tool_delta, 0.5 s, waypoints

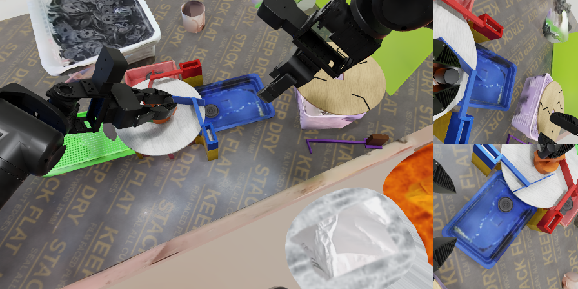R 116 522 400, -35 91 22, 53 0 85, 57. L -114 568 386, 69 57 44, 53 0 -85, 21. Camera 705, 0 90 44, 100 0 0

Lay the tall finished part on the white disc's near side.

R500500500500500500501 L496504495500500500479
